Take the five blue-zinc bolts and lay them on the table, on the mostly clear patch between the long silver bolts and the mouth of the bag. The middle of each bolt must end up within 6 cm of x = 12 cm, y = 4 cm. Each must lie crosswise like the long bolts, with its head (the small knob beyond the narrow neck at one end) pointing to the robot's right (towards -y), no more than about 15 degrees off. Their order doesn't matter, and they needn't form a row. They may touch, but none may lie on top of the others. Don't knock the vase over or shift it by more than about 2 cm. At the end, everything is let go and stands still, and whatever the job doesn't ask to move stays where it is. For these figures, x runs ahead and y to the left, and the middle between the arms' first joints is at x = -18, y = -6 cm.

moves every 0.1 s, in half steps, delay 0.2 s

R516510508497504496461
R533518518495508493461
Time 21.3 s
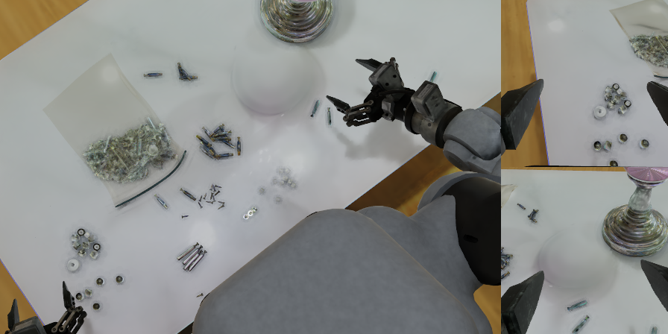C580 R548813345438560551563499578089e649715254 L414809247473557577594500533088e478721123

R551528529490516489470
R557532534487520485488
R554530535487520485500
R554530535489520486500
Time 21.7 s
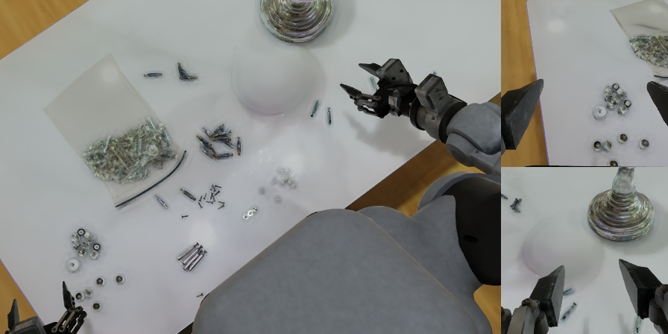C580 R555818348446566551569500572052e649715255 L414809247473557577594500533088e478721123

R554534535488520488500
R552538534486520489500
R551540533484520488500
R548540534486520489500
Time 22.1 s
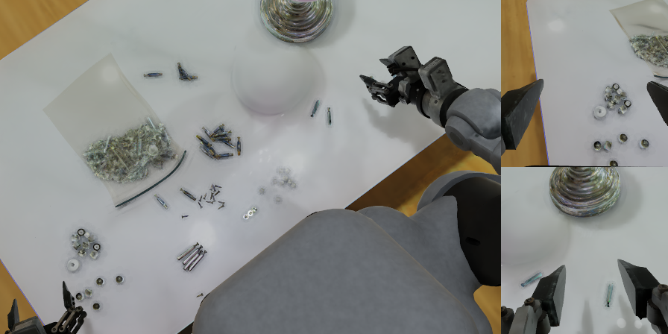C580 R566825354460577550579500562051e648719257 L414809247473557577594500533088e478721123

R543544534486520489500
R538546527486520489500e489522546
R520528518492512494500e501502545
R514524511490510493500
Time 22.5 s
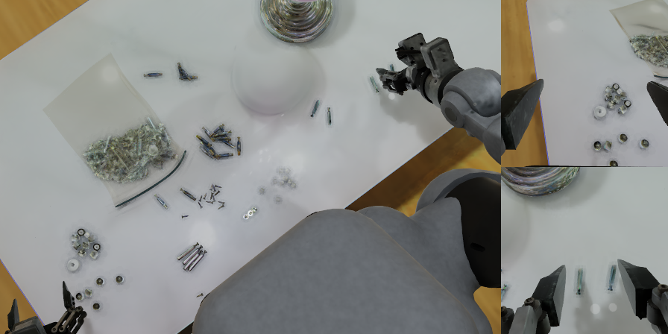C580 R576835359474585545587500549051e645725261 L414809247473557577594500533088e478721123

R516530508484518492500
R506518510491512496500e498500541
R502514510491512496500e502492552
R512522503486512491500
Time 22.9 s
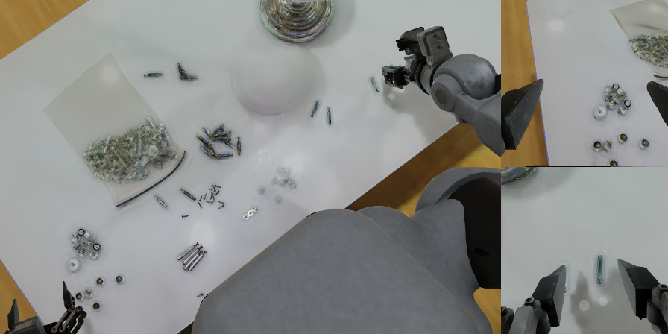C580 R579840361482590540592501540051e643728267 L414809247473557577594500533088e478721123

R505516507491510496500
R503512508490512497500e494500539
R504516502487514496500e496494549
R506512510490510493500
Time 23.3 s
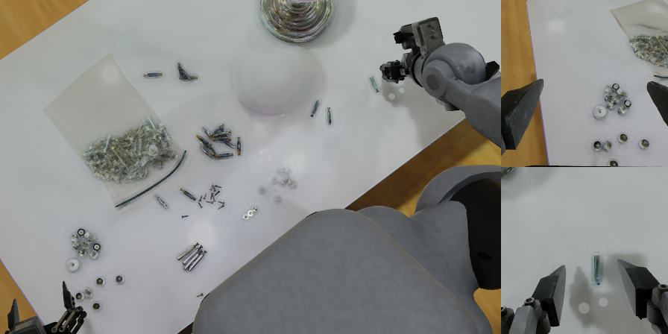C580 R581844361488594533595501532051e642729274 L414809247473557577594500533088e478721123

R502508505495506497500
R500508504496506500500e501486536
R502514501494506499500e500480547
R508512506495502496500
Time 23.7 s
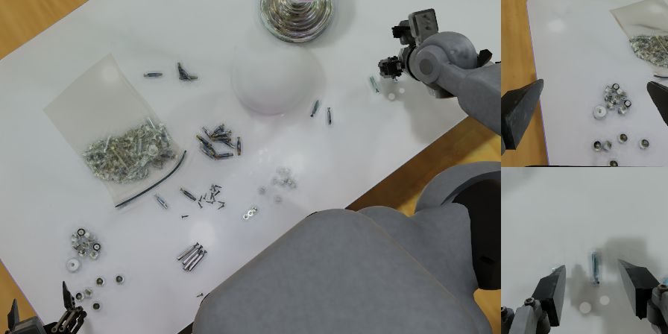C580 R581846361492596527597501525051e641729281 L414809247473557577594500533088e478721123

R503506504
Re500494513
Re501492512
R505500503
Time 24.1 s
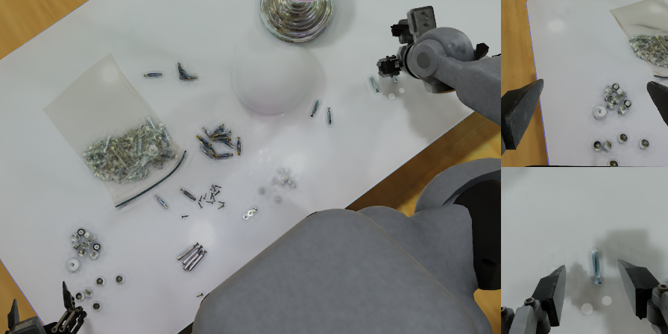C580 R581848362493597525597501523051e641727286 L414809247473557577594500533088e478721123

hold
hold
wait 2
R503506499501502498469
R505510498501502498469
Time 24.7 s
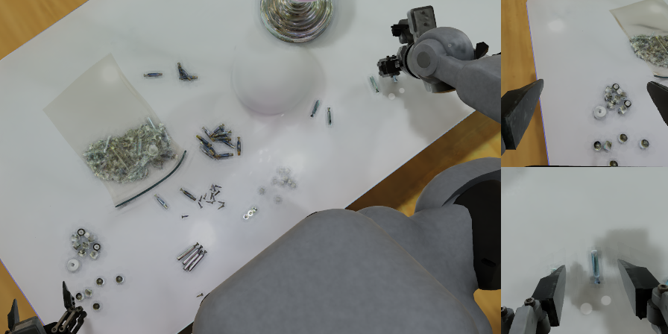C580 R581848362494597525597501523051e641726287 L414809247473557577594500533088e478721123

R503512495500500500477e504478529
R502512496499500502493e503468539
R504512497
R502512496
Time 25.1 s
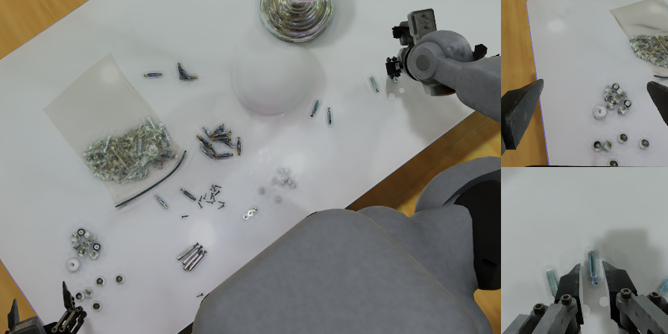C580 R582850362495597526598500521021e641725289 L414809247473557577594500533088e478721123

R500514496e497490521
R497514496500502500500e497488525
R499512497
R498512499
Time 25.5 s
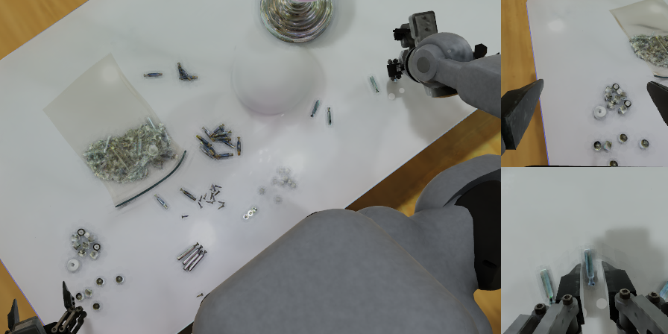C580 R583852361495597525598500521021e641723293 L414809247473557577594500533088e478721123

R500514500
R498514499e497494516
R495512497e498492519
R496508500
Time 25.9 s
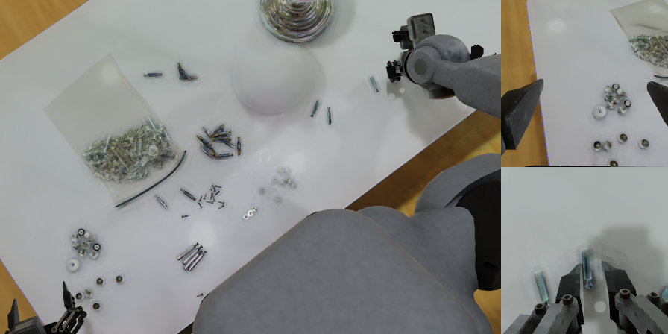C580 R584855361496597525598499520021e640723295 L414809247473557577594500533088e478721123

R495508497
R494506499
R500500500
R500500500500500500500
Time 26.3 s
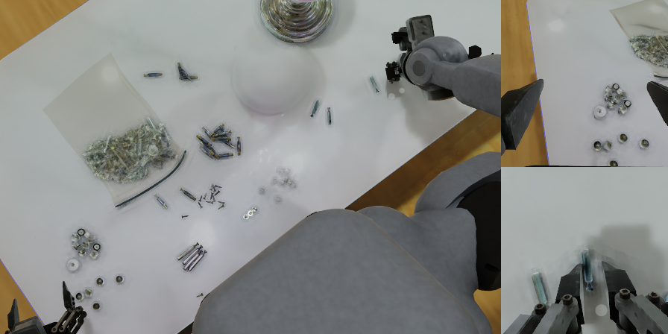C580 R584856361496597525598499521021e639722297 L414809247473557577594500533088e478721123

hold
hold
hold
hold
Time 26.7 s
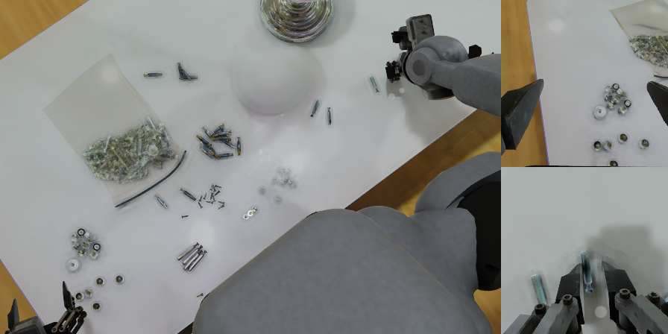C580 R584856361496597526598499521021e639722297 L414809247473557577594500533088e478721123

R498504499499500502489
R498506499498500504489
R496506498498498504482
R495504496499498502488
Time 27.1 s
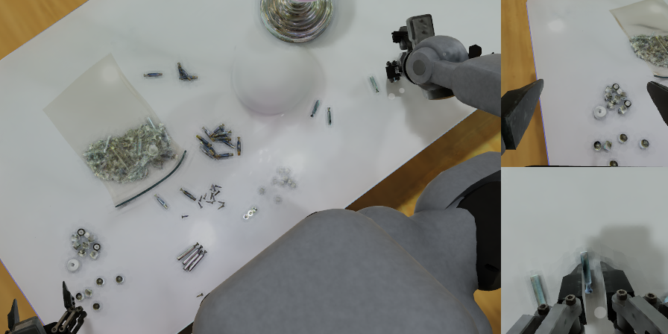C580 R584856362496597526598499520015e639722297 L414809247473557577594500533088e478721123

R498492495499500502495e501482516
R498482495499500502495e506472520
R492464494500498500495
R486452489
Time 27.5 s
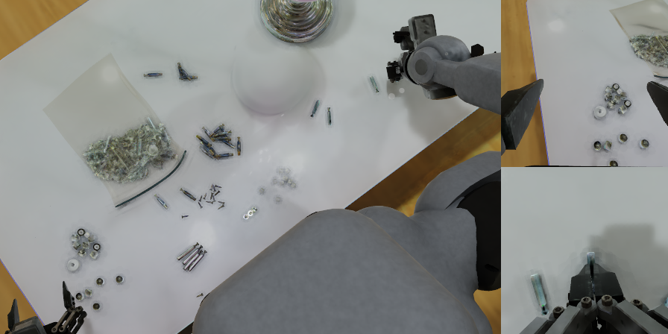C580 R584856362495597525598500520006e640721298 L414809247473557577594500533088e478721123

R488466492
R495488496
R500500496
hold
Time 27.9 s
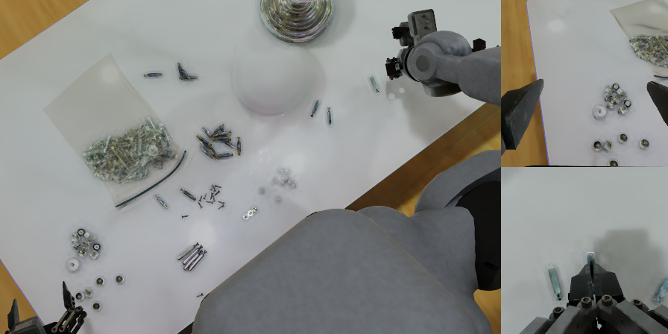C580 R582849361494597525598500521006e641715301 L414809247473557577594500533088e478721123

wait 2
R483488485498494499495
R468476474498488499495
R451478463500480500495
R446486454500476500495
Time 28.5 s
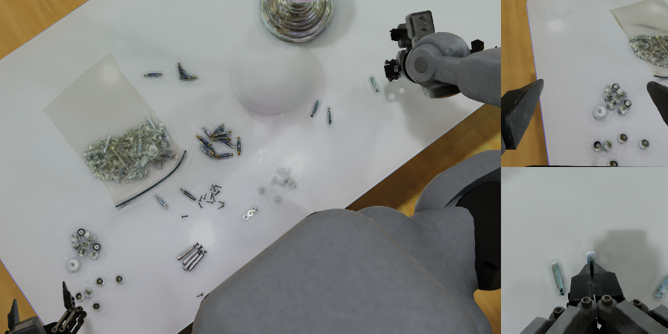C580 R580848359494597525597500523006e641714301 L414809247473557577594500533088e478721123

R440492449497474501495
R438494454499474502495
R437496456499476502495
R438496454499476502495
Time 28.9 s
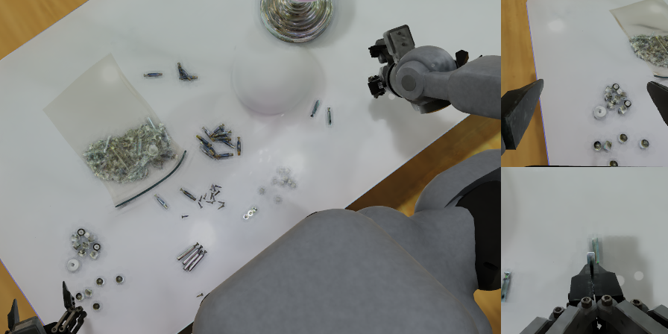C580 R570845350490597523592500539006e641714302 L414809247473557577594500533088e478721123

R437496456501474503495e486514515
R438498454500474500495e484514519
R437498456500474500495
R434496457499474502495
